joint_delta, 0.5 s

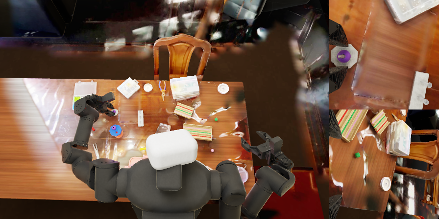R joints 32 -8 -59 -138 -3 43 77, 269 -445 232, 75 31 -58, 38 -93 -1, 92. L joints -23 45 -20 -74 -20 17 -77, 467 379 34, 9 -34 -94, -96 -29 1, 33. Camera -5 8 1345, 35 1 -94, 2 -100 -1

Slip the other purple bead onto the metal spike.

L508521514443505538472501
